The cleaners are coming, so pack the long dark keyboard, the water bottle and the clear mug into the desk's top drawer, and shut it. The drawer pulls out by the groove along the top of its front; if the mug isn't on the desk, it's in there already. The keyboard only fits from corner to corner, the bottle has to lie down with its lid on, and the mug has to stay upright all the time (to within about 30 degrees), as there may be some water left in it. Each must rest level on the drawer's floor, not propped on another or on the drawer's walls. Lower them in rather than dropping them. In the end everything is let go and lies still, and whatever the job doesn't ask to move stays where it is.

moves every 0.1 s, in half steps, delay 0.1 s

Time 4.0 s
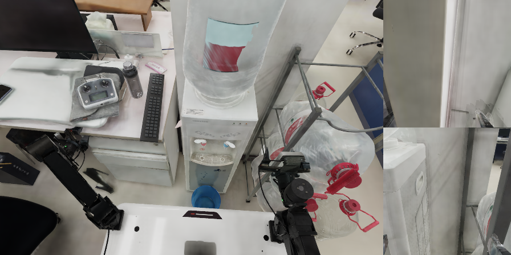C556 R580667342505506600600500495088 L371710391524512596498401513064

L494440508510500505500
L493444510515502511500
L491448512515502513500
L490448501515502515500
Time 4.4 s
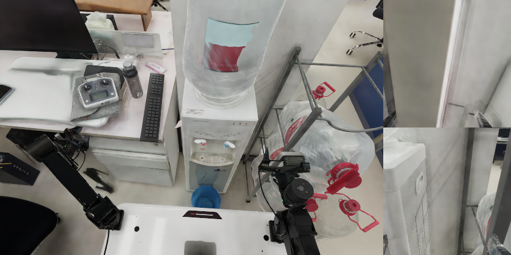C556 R580667342505506600600500495088 L372709391524514596492402516063

L489448489515502515500
L487448479517502515500
L489450473517504517500
L488454465517504517500
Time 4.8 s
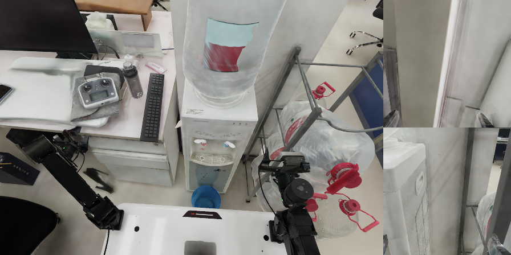C556 R580667342505506600600500495088 L371707387523513597492401515065

L490464464513502515500
L492470462511504513500
L492482460504502508500
L496498458
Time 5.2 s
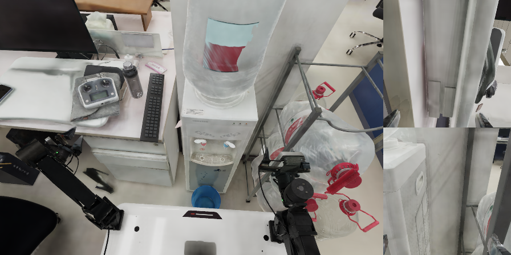C556 R580667342505506600600500495088 L369701380524508597499400508064

L496500460
L496516470
L497530482498500504500
L499548490494500502500
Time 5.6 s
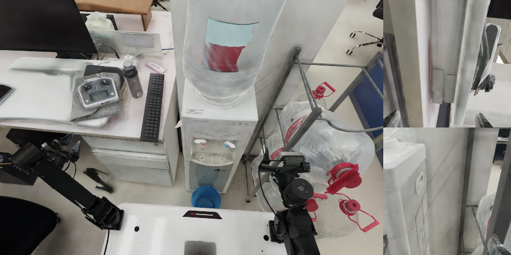C556 R580667342505506600600500495088 L368702373524508597499400508064

L500558494492500502500
L497544484482496503500
L497524474470494505500
L498512470458492510500
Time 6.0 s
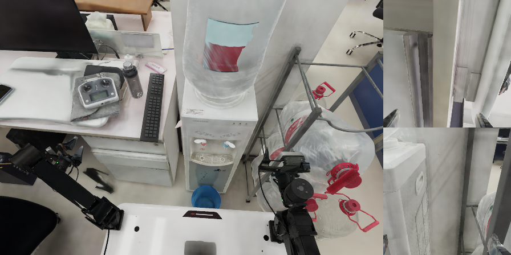C556 R580667342505506600600500495088 L369709371523516596501401516064

L506518470448492511500
L523526481440492509500
L536528494436492507500
L540526500436492507500
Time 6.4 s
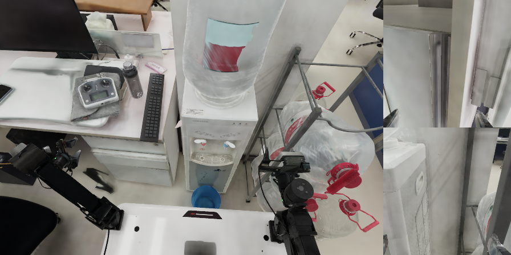C556 R580667342505506600600500495088 L370710368516546587507411546064

L536524498436488507500
L528526495442488507500
L524530493448488505500
L513552489466492500500
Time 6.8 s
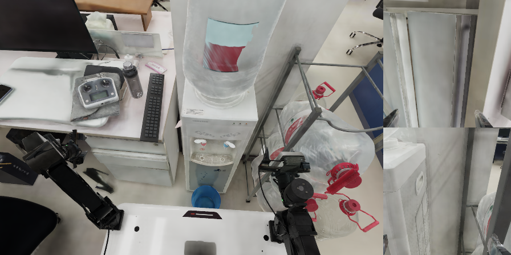C556 R580667342505506600600500495088 L377713370509575565509434575064

L503568490482494499500
L497566484490496499500
L497548486
L495526472
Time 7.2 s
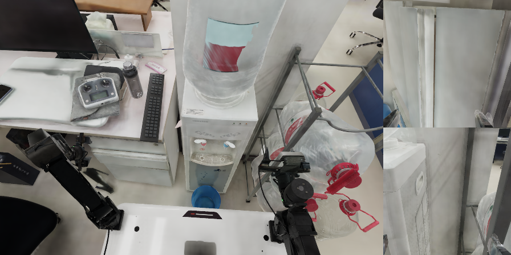C556 R580667342505506600600500495088 L379723368507582557507443582064

L494512454
L493504432492500500500
L492498422490502501500
L495500398484502501500
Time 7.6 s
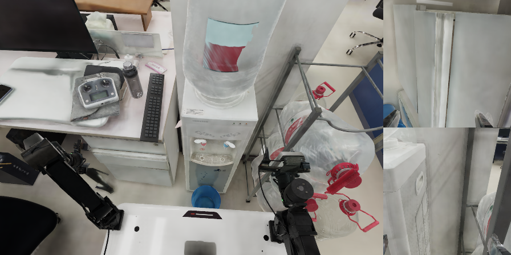C556 R580667342505506600600500495088 L377725359505583555506445583064

L496502380478504499500
L495502370476504499500
L497504366476504499500
L500504374476504499500
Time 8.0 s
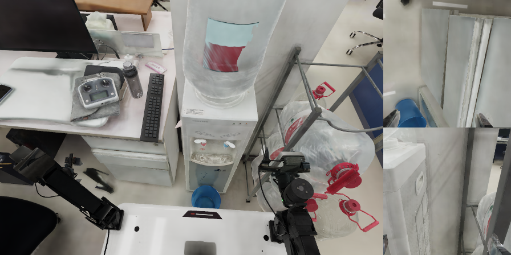C556 R580667342505506600600500495088 L374724337504589546506454589064

L500502382478506499500
L503502408484506499500
L506502430488504497500
L509502447492504496500
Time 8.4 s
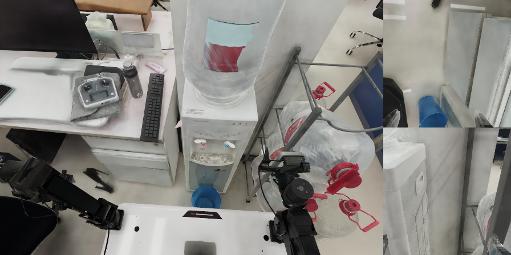C556 R580667342505506600600500495088 L372723318503593536507463593064

L508502452494504496500
L506504458496504496500
L508504462498502494500
L509504476498502494500
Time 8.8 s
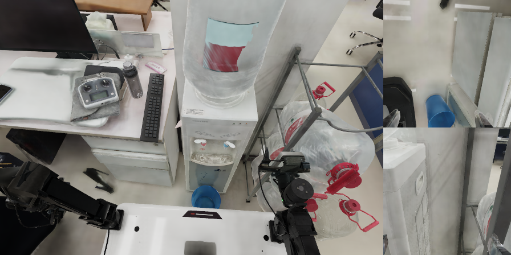C556 R580667342505506600600500495088 L371723310502594535508465593064

L511504489498502494500
L512502495
L510502496
L510504496
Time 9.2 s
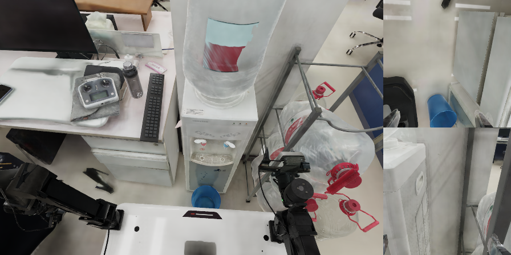C556 R580667342505506600600500495088 L371723308503594534509465593064

L510504496
L508502498
L506502498
L502502500
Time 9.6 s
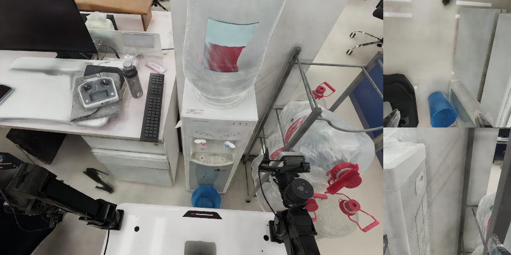C556 R580667342505506600600500495088 L372724308504594534508466594064

L502500500
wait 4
L497494526512502499500
L497488552524502497500
L495482590542504492500
L494476612554504489500
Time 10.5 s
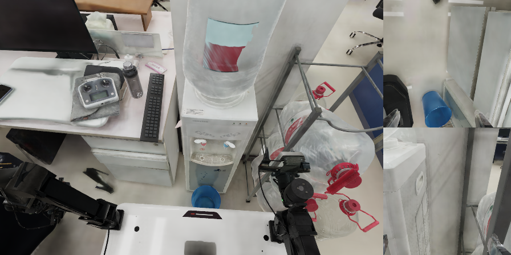C556 R580667342505506600600500495088 L372723314507591542509458590064

L494472624560506491500
L494470626562504491500
L490468627562504489500
L488464627562504489500
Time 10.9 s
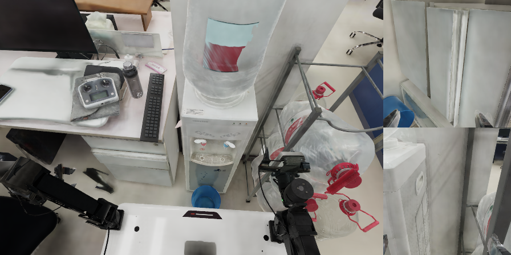C556 R580667342505506600600500495088 L372719336515570570508429570064

L490462627562506491500
L490462625562506491500
L490462617558506491500
L489460609554506493500
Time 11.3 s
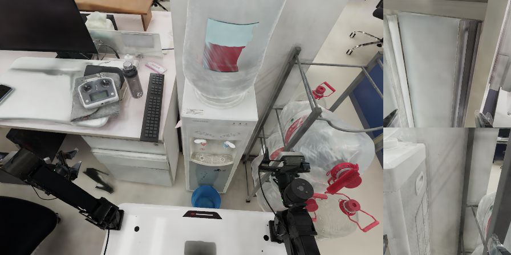C556 R580667342505506600600500495088 L370715359521540589504408540064

L492464588542504496500
L498470570530502496500
L501478560520502497500
L503486556514500497500
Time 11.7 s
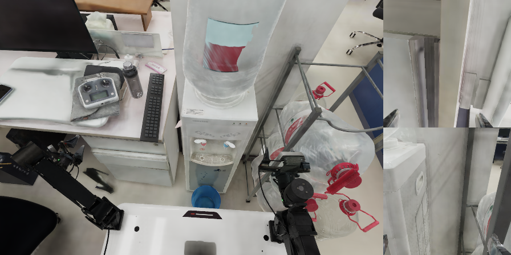C556 R580667342505506600600500495088 L369711376524518596501402518064

L503490552510498499500
L502492548508498500500
L502494542506498502500
L502496538
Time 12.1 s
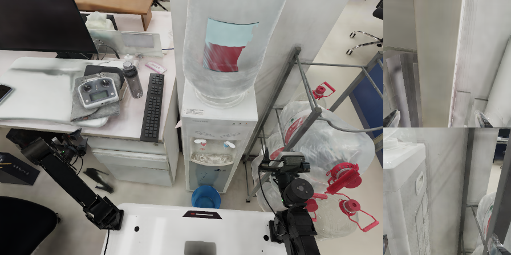C556 R580667342505506600600500495088 L370711386524513596499401513064

L500496532
L499496528
L499498514
L500500504
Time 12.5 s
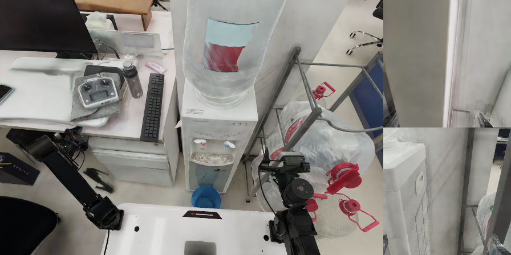C556 R580667342505506600600500495088 L370710392524512596500401512064

L500480502506500500500
L500460502510500499500
L500448502514500501500
L500442502514502503500
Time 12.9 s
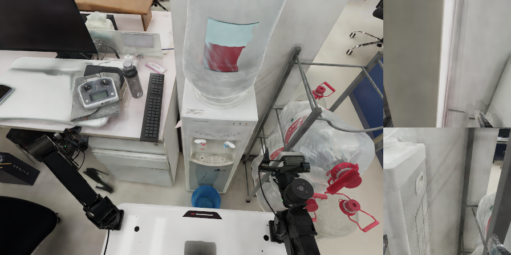C556 R580667342505506600600500495088 L370709392523511597496401512064

L498444504514502509500
L496448506517502513500
L496448508517504515500
L496448508517504515500
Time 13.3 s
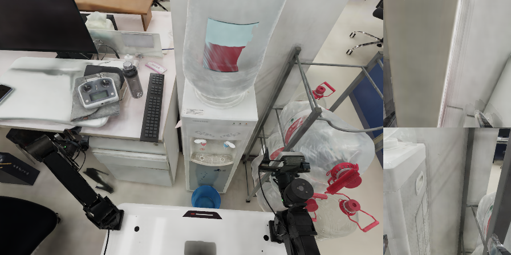C556 R580667342505506600600500495088 L371709391523511597492401513063

L496448508517504515500
L496448508517504515500
L496450508517504515500
L498452508517504517500
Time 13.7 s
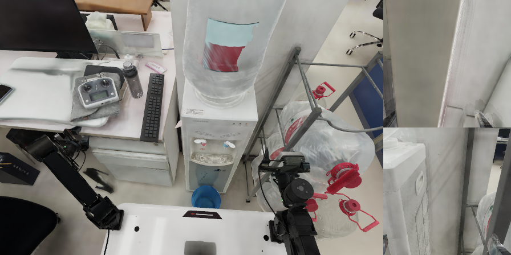C556 R580667342505506600600500495088 L371709391523511597491401513064

L498454506517504517500
L498454506517504517500
L498456506515504517500
L498456506515504517500
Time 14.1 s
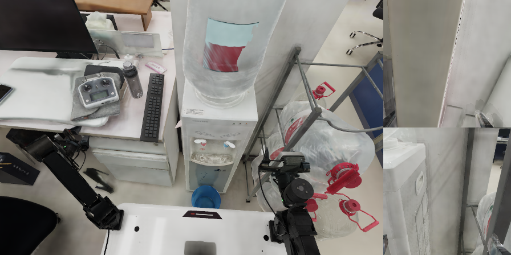C556 R580667342505506600600500495088 L371709391523510597490401513064

L498456506515504517500
L500456506515504517500
L498450504515504517500
L498444500515504517500
L498444496515504517500
L498444490515504517500
L497444488515504517500
L497444488515504517500
L497446488515504517500
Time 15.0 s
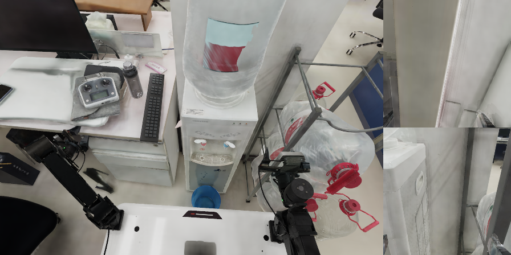C556 R580667342505506600600500495088 L371708389522510597490401512068

L497448486515504517500
L498448490515504517500
L498448496513504517506
L498448498513504517500
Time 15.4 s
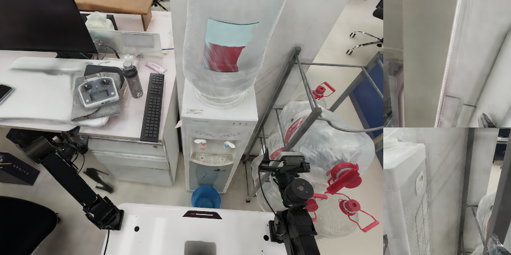C556 R580667342505506600600500495088 L370708388522509597489401512069

L498448500515504519500
L500448500513504517500
L500448498513504517500
L498448500515504519500
L498448500515504519500
L500448502513504517500
L500448502513504517500
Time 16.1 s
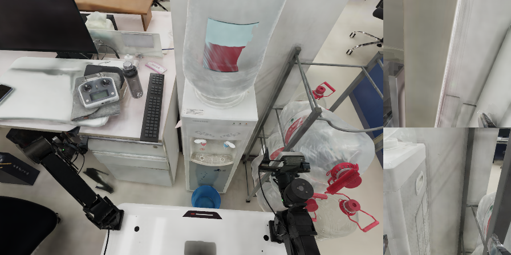C556 R580667342505506600600500495088 L370708387522509597489401512069

L498448492513504517500
L497448484513504517500
L497448478513506517500
L497448476513506517500
L497446476513504519500
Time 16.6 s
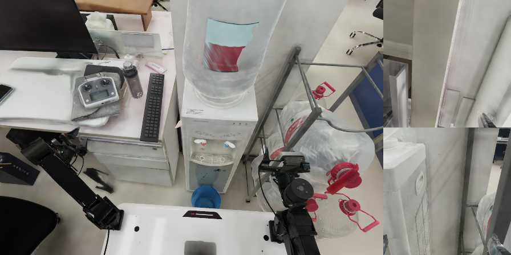C556 R580667342505506600600500495088 L370708384522510597489401512069

L497446476513504521500
L499446478513506521500
L499446478515506521500
L499446476515506521500
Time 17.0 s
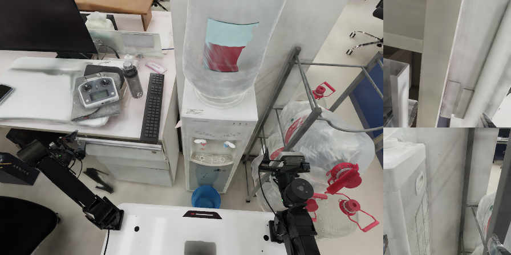C556 R580667342505506600600500495088 L369708379521510597488402513069

L499446476515506523500
L499444474515508523500
L501444474515508525500
L501454480515508525500
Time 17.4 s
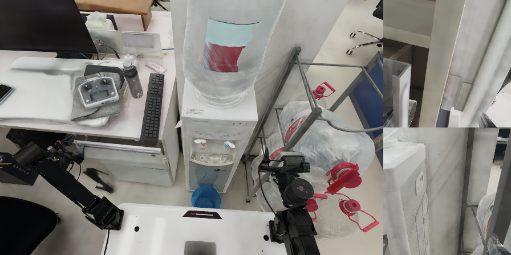C556 R580667342505506600600500495088 L369708375521511597486402514070

L501462486513508527500
L502484492511508527500
L502508494507508526500
L501522490501506520500
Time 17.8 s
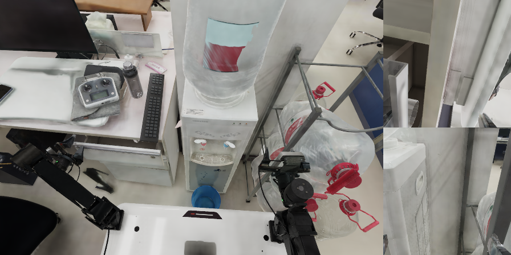C556 R580667342505506600600500495088 L369708373522510597491401513070

L497536488495502514500
L495536474480496509500
L490536462466490506500
L496536454456488506500
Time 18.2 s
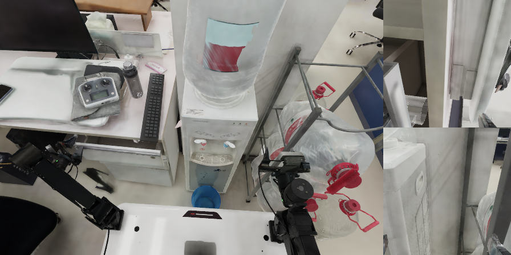C556 R580667342505506600600500495088 L370708372525517595502401517069

L502536454450488506500
L518536469446492507500
L537536482442496505500
L556550489436496497500
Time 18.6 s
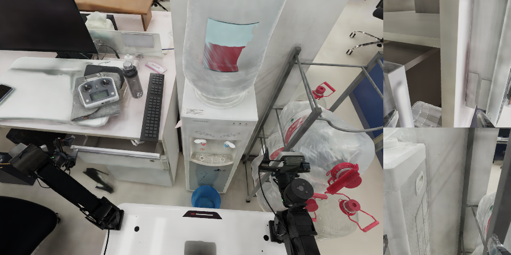C556 R580667342505506600600500495088 L366703370511541591514409539066

L578610466413484474514
L574620452414482470500
L563610447421484476493
L559610441431486475486
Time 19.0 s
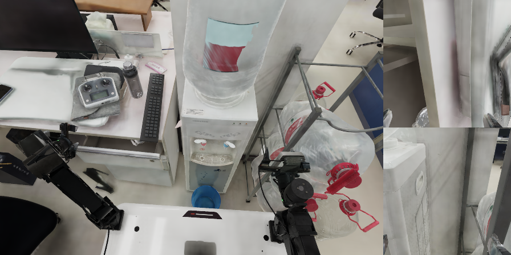C556 R580667342505506600600500495088 L371700375502563578518423561075

L555608437437490473493
L549604433447492473500
L545602434455496474500
L545600434459498474500
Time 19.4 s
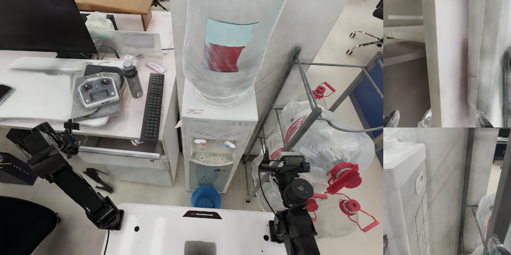C556 R580667342505506600600500495088 L373701376499571570514431571065

L545600434459498474500
L545600434459498474500
L545600434459498474500
L541582444465500478500
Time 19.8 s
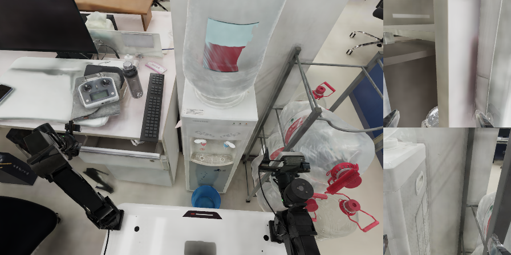C556 R580667342505506600600500495088 L374704374500575566512434574065

L534554458475500483500
L525534471481500487500
L519524477487500489500
L513514485492500492500
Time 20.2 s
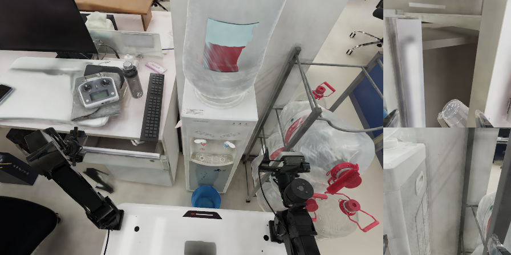C556 R580667342505506600600500495088 L377712369505581558508442581065

L506506494
L504504496
L502502498
hold
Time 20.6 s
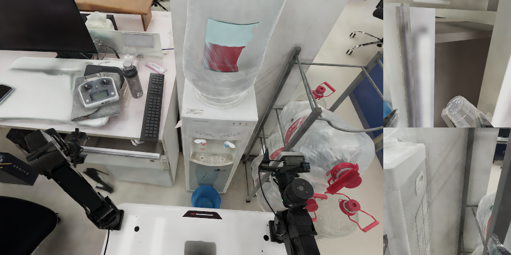C556 R580667342505506600600500495088 L378713368507583556507444582065

hold
L500524492
L497548486
L497560484
L496558492
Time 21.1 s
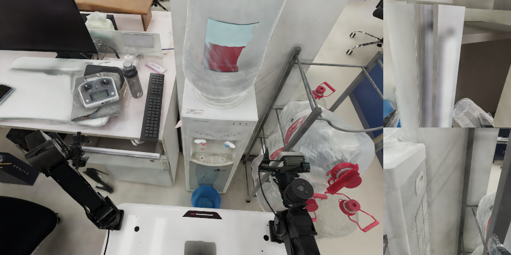C556 R580667342505506600600500495088 L379719365507583555506445583065

L495536484
L495514472
L493508448498498500500
L492508428490498501500
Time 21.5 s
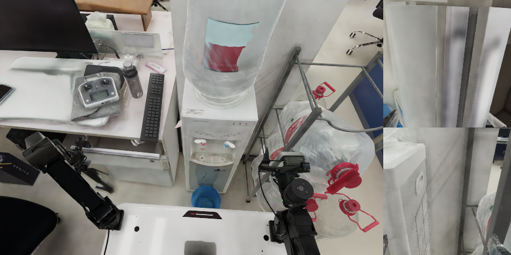C556 R580667342505506600600500495088 L378724363508581558508441580066

L491508398482496501500
L488506376478496503500
L487508360474498501500
L489510352472498501500
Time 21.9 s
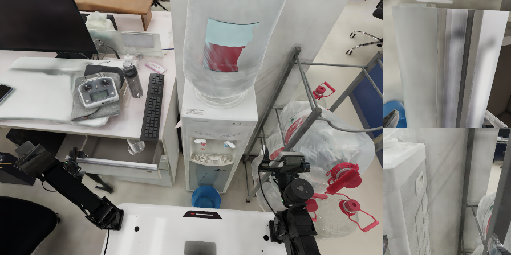C556 R580667342505506600600500495088 L376723347507583555508445583066

L488510350470498504500
L488508350470498504500
L489508358470500504500
L491508362470500504500
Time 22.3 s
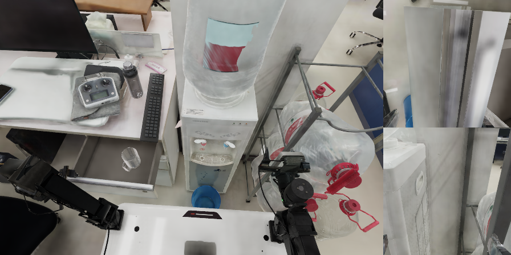C556 R580667342505506600600500495088 L374723323506588547507453588066

L492508388474502503500
L495508410476502501500
L498508430484502501500
L501506442490502501500
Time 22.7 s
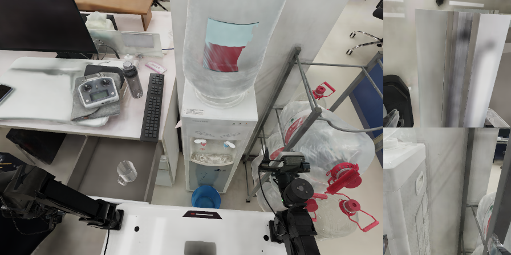C556 R580667342505506600600500495088 L372723306504592539508461592066

L501506446490500499500
L501506450490500499500
L504506464490500499500
L505506476490500499500
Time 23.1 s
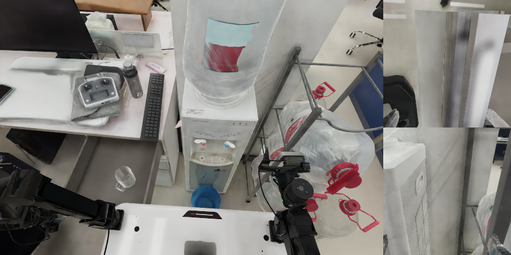C556 R580667342505506600600500495088 L371723300504592539509461592066

L503508474488498497500
L503508474488498497500
L503506474488498499500
L505506474488498499500
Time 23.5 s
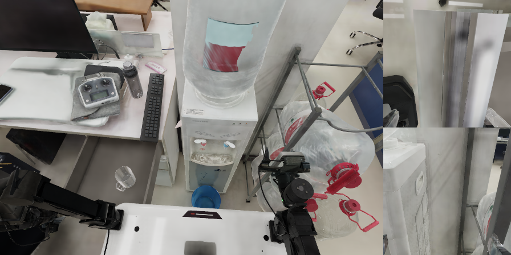C556 R580667342505506600600500495088 L371723300504592540509460591066

L505508474488498499500
L503508474488498499500
L503508474486498499500
L506494494486500499500
L509480514486500499500
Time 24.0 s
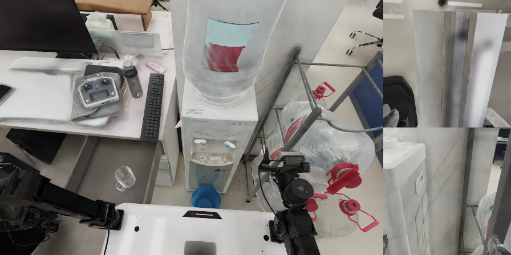C556 R580667342505506600600500495088 L371723300504592539510461591066

L511452523492514504500
L515430525500526506500
L523418527503540512500
L534416530503550516500
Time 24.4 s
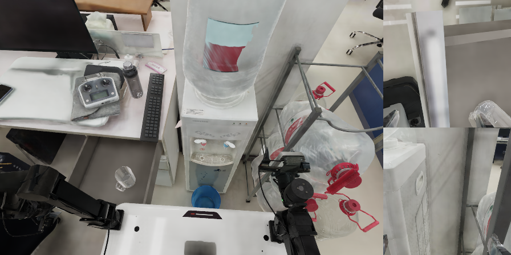C556 R580667342505506600600500495088 L372713304503594534523467591066

L546432536505554516500
L552450539507556518500
L554460543507556518507
L554462545509556518507
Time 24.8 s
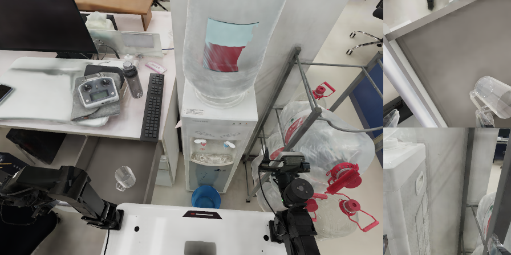C556 R580667342505506600600500495088 L379700310502594535557470577067

L554462545509554518508
L554462545509554520500
L554462543509554520505
L554462543509554518500
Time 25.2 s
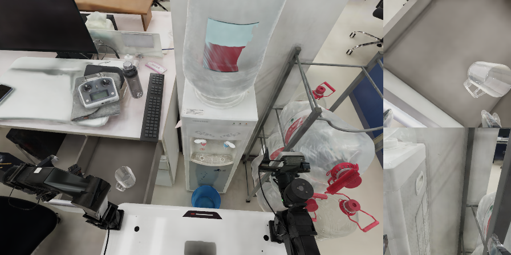C556 R580667342505506600600500495088 L388692318502593538584478550076

L554464543507554518506
L552462543507554520500
L548462542507552520505
L546464538507550518500
